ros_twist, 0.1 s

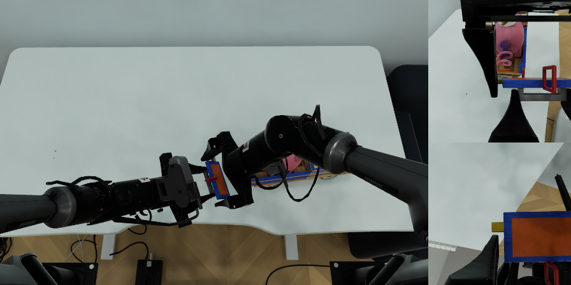R 200 -2 204, -7 53 -84, -95 -30 -11, 91. L 193 18 202, 32 -80 -51, -94 -31 -12, 50. Camera -3 6 854, 40 -1 -92, 0 -100 1

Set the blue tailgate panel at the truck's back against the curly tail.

right_twist: {linear: {x: 0.001, y: -0.042, z: 0.057}, angular: {x: 0.00, y: -0.03, z: 0.05}}
right_gripper: {position: 0.092}
left_twist: {linear: {x: 0.000, y: 0.000, z: 0.000}, angular: {x: 0.00, y: 0.00, z: 0.00}}
left_gripper: {position: 0.007}
